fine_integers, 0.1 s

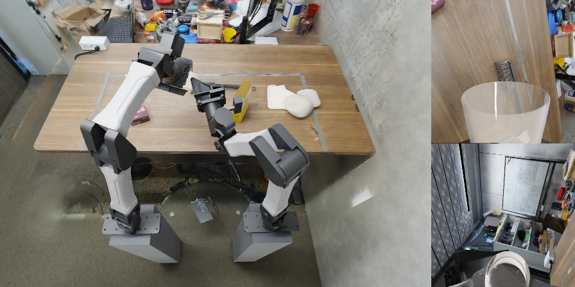R 412 23 271, 94 22 27, 29 -6 -96, 74. L 444 46 267, 63 -3 -77, 74 -28 61, 67. Camera -185 -34 861, 52 -2 -85, -2 -100 1
41152,2301,27117,-11588,8007,-12364,7400,44361,4577,26709,20993,15595,7250,6724

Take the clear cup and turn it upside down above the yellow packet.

42897,2893,27229,-11683,8064,-12307,7400,44374,4577,26718,20983,15582,7236,2689
